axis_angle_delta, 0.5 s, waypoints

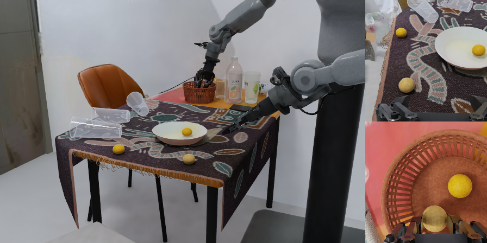R 631 -437 36, 30 9 -95, -51 -82 -23, 37. L 283 219 112, 78 -10 -61, -13 -99 0, 89. Camera -13 1267 493, 38 -87 -31, -92 -40 0

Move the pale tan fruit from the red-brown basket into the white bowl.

right position: -0.4 6.5 9.4; rotation: 0.04 -0.14 0.99 5.3; gripper: 3.1
